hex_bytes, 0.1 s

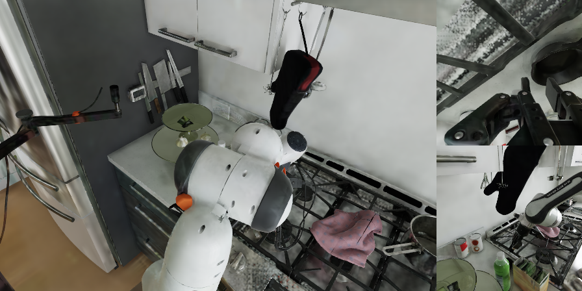R 197 809 825, -15 86 49, -99 -11 -10, 24. Camera 892, 1 63 78, 100 -2 0

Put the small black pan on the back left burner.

8007FA7FC7CF7FB7E8B9F
